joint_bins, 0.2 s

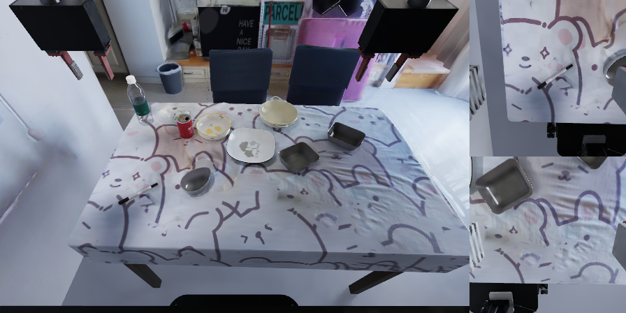R joints 13 94 -76 12 166 108 1, 632 -353 379, 10 0 -99, 0 -100 0, 70. L joints -30 90 65 -9 -156 106 -4, 630 351 383, 11 0 -99, 0 -100 0, 70. Torso joints 517. Base. Head 0 49. Camera 108 0 665, 66 0 -75, 0 -100 0

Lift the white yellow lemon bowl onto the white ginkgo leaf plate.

128 128 128 128 128 128 128 255 128 128 128 128 128 128 128 255 128 136 128 128 128 128
